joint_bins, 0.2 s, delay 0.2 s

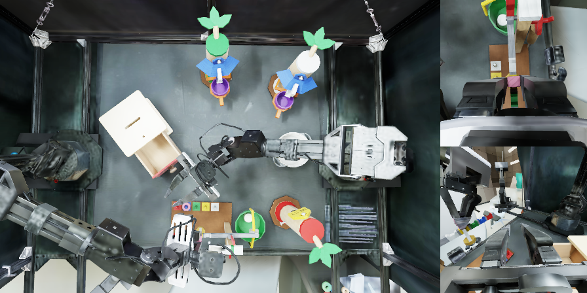R joints -6 25 16 124 58 -141, -103 104 191, -64 77 0, 77 64 -1, 24. L joints -28 7 -2 12 59 -29, -199 31 209, -6 -44 -89, -100 8 2, 13. Camera 2 -3 852, 6 -3 -100, 0 -100 3

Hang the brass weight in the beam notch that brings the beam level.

128 128 128 128 128 128 88 128 128 128 128 128 128 0
